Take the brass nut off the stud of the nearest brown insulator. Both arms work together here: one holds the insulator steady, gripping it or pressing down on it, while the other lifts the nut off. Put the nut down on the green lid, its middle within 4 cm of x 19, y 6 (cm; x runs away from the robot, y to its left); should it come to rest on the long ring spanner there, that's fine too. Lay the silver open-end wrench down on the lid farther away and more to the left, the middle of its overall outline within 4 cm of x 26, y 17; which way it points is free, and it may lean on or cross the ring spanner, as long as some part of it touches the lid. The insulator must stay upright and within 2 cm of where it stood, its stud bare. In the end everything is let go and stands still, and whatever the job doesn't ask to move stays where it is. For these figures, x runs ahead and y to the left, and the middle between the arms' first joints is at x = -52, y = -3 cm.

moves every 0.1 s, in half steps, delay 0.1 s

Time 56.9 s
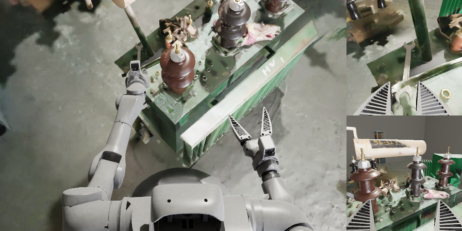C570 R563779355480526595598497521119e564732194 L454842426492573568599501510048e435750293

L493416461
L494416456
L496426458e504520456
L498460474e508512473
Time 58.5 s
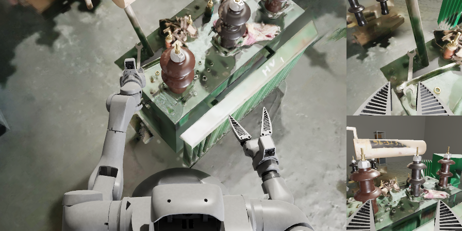C570 R563779355480526595598497521119e564732194 L452824417492573568599501510048e434755283

hold
hold
hold
hold
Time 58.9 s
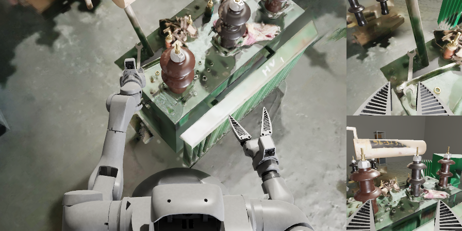C570 R563779355480526595598497521119e564732194 L452824417492573568599501510048e434755283

done
